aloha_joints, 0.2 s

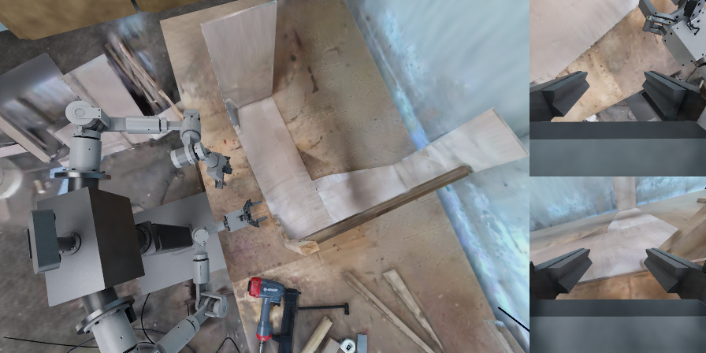R joints 135 -98 -144 -74 -33 75 88, 551 -28 86, 94 8 -34, 2 -98 -20, 73. L joints 15 86 -46 -94 -65 123 -60, 428 156 255, 9 -4 -99, -49 -87 -1, 73. Camera 514 -156 1404, 7 22 -97, 95 -30 0
[0.265, 1.494, -0.801, -1.640, -1.136, 2.150, -1.049, 0.98, 2.349, -1.708, -2.510, -1.290, -0.572, 1.305, 1.533, 0.98]

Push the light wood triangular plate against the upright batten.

[0.265, 1.502, -0.799, -1.635, -1.136, 2.145, -1.050, 1.00, 2.348, -1.709, -2.508, -1.295, -0.573, 1.312, 1.532, 1.00]
